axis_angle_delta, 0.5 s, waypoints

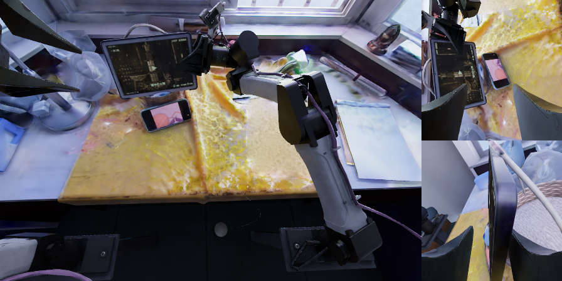R 487 62 181, -6 98 19, 88 14 -46, 42. L 276 191 353, 19 -84 -51, -90 7 -44, 59. Camera 49 -12 549, 45 -3 -89, -3 -100 2

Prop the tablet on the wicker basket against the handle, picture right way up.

right position: 1.4 -7.2 -0.2; rotation: -0.86 0.39 0.34 3.4; gripper: 4.2
left position: 0.0 0.0 0.0; gripper: 6.0
